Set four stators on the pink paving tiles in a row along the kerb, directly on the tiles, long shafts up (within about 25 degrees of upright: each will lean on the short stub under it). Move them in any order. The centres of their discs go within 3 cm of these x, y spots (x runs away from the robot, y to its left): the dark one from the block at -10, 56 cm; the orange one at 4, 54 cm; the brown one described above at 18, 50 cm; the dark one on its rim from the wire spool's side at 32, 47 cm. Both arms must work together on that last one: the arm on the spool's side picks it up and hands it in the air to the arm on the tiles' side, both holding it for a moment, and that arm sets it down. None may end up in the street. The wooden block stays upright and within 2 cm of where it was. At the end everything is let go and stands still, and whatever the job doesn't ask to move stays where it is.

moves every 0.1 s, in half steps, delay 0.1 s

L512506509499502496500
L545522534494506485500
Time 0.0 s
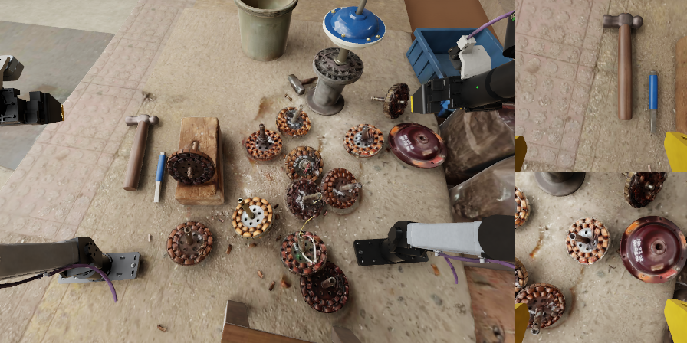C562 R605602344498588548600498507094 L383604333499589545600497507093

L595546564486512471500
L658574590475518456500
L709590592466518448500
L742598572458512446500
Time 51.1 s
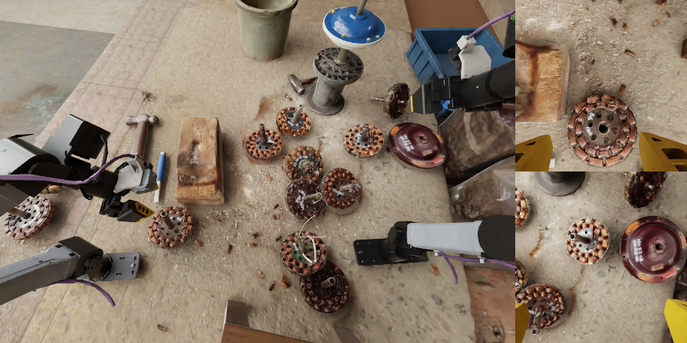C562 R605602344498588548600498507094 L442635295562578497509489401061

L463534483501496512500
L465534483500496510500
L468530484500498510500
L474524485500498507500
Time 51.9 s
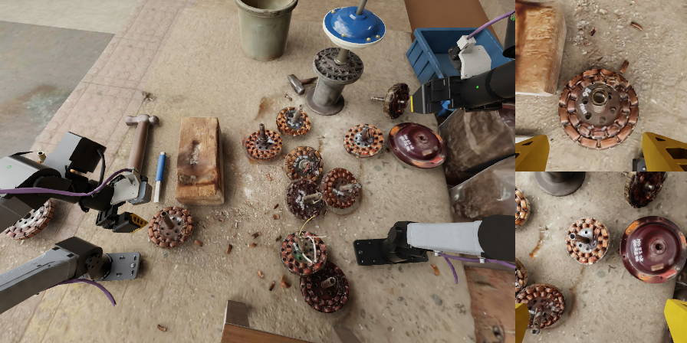C562 R605602344498588548600498507094 L436643293557582499514488402062

L480516487499500506500
L479516485499500506500
L483510487
L487504490
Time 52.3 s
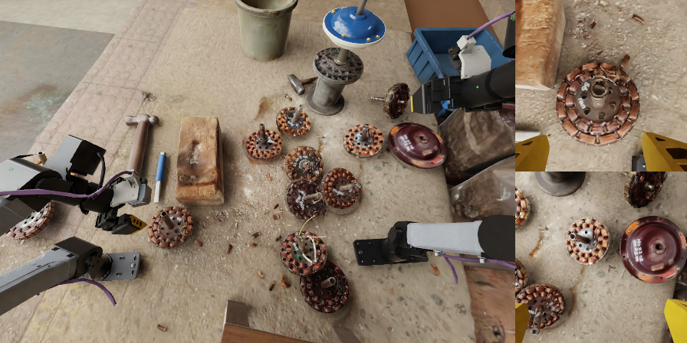C562 R605602344498588548600498507094 L434645292557582499516488402062

L488502491
L490502490
L490500490
L490500490
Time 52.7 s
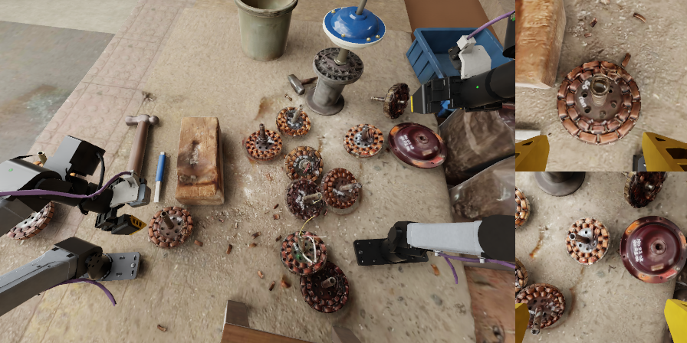C562 R605602344498588548600498507094 L434645292556583499515489402062

L491500492
L493502490
L496502491
L498502494
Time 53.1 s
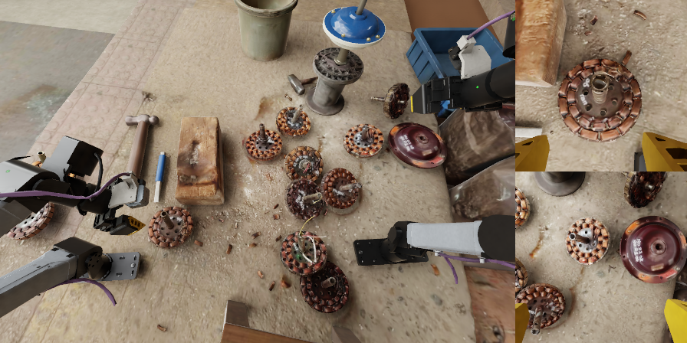C562 R605602344498588548600498507094 L433645292556583500515490402062

L499500496
hold
hold
hold
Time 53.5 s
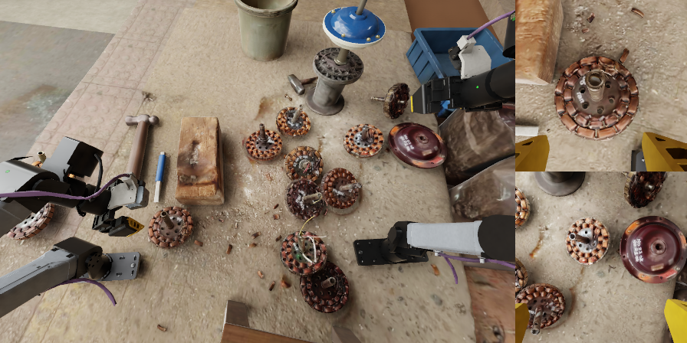C562 R605602344498588548600498507094 L433646291555583499515489402062

hold
L510514500
L520530500
L534552502502500496478
L543554511506498495478
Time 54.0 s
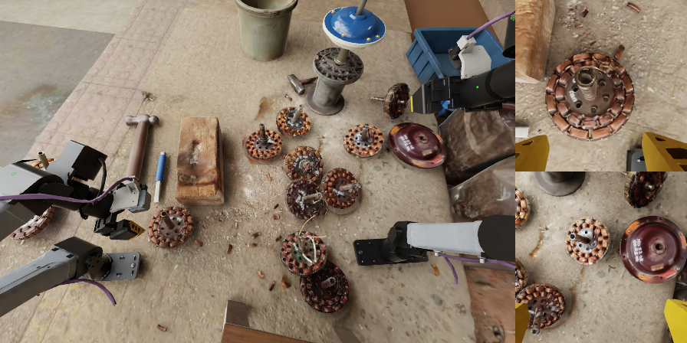C562 R605602344498588548600498507094 L434650288554584494513485402052

L542542524511496492488
L544528532513494490500
L541522535513492490500
L540522530511494492500
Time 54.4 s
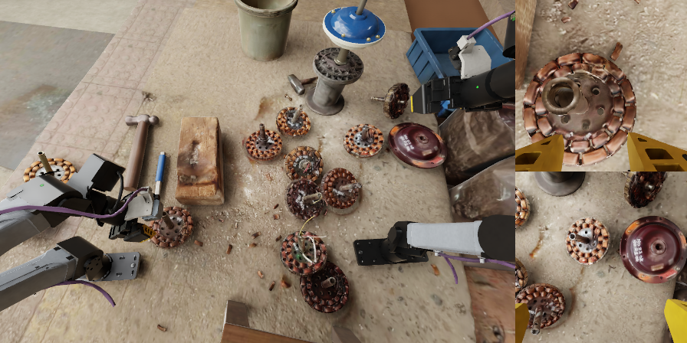C562 R605602344498588548600498507094 L438658288555584495512486402040

L536520528510494493500
L529510526508494494500
L526508525508494494500
L525508524508496494500
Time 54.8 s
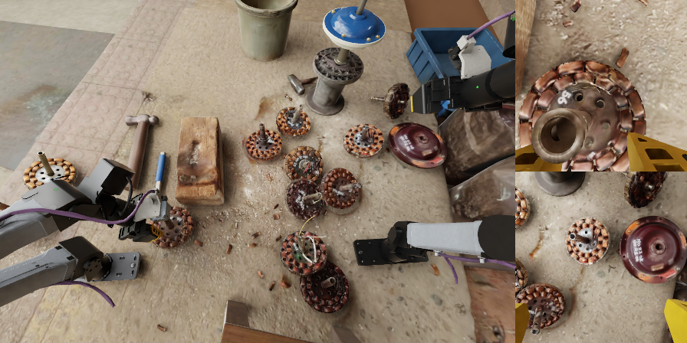C562 R605602344498588548600498507094 L441661288555584495513486402040

L527510520508498494500
L526510518506498495500
L523506518508498494500
L521504519508496494500
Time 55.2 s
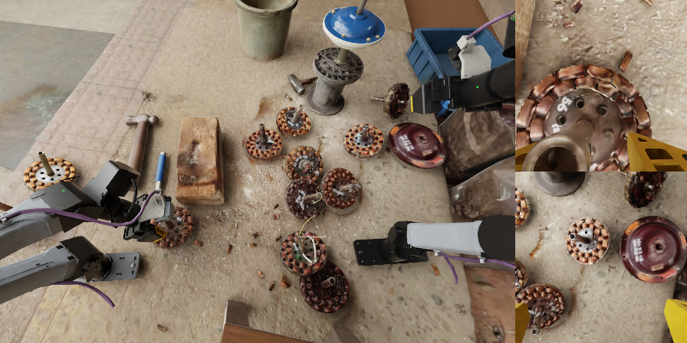C562 R605602344498588548600498507094 L442663289555584496513486402040

L519502519508496494500
L519502519506498495500
L517500517506498495500
L516500515506498495500
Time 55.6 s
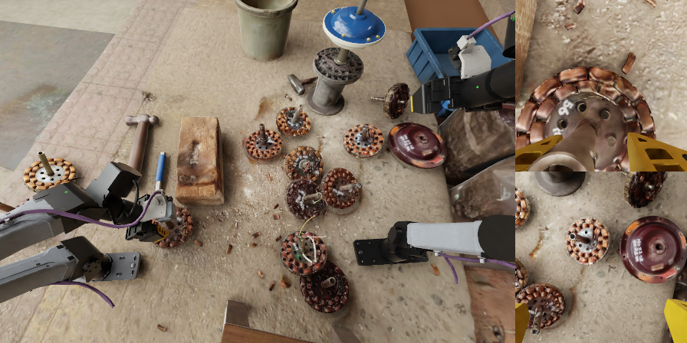C562 R605602344498588548600498507094 L443664289555584496514487402040

L516498515506498495500
L516498515506498495500
L516496515506498495460
L512496513506500495460
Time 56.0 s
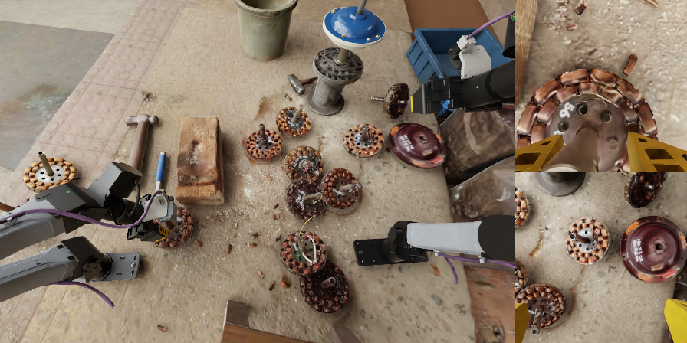C562 R605602344498588548600498507094 L443664290555584499515489402017

L509498506502500496482
L510496503501502494484
L510496503501502494484
L508496501501502494484
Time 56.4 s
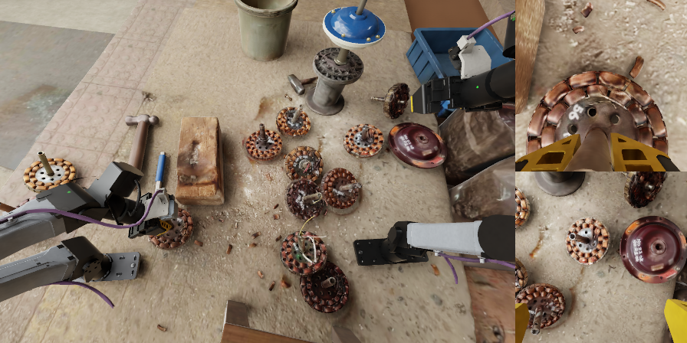C562 R605602344498588548600498507094 L444664291555584499515489402017

L508496501
L510496503
L508496501
L510496503
L510496503
L510496503
L508496501
L510496503
L510496503501502494514
L508496501501502494511
L508496501501502494510
L507498500
L506498498
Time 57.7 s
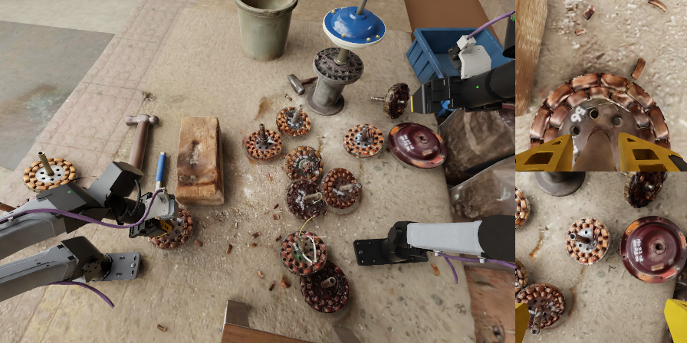C562 R605602344498588548600498507094 L444664291555583500515491402028

L505498496
L508498497
L510498497
L509500498
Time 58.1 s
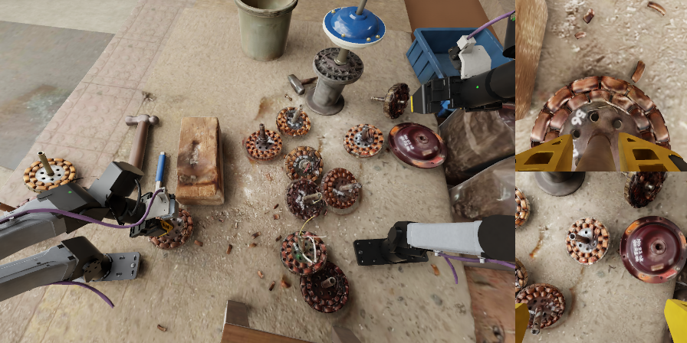C562 R605602344498588548600498507094 L445664291556583500514490402028

L507498500
L504498502
hold
hold
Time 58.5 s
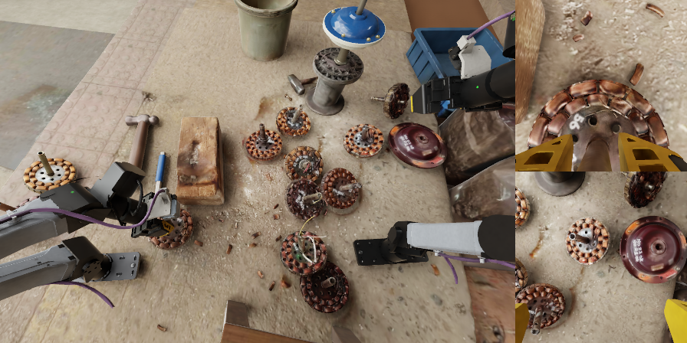C562 R605602344498588548600498507094 L445664291556583499514490402028

hold
L502498499498500501472
L500498500500500500472
L500498500500500500484
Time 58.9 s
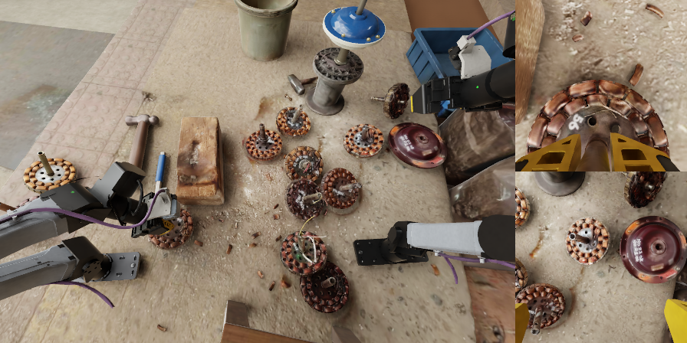C562 R605602344498588548600498507094 L446664291556583499514489402016

L500498500500500500484
L500498500500500500484
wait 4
L500492500
L502486499
L500476497
L501468494
L501460494
L504450495
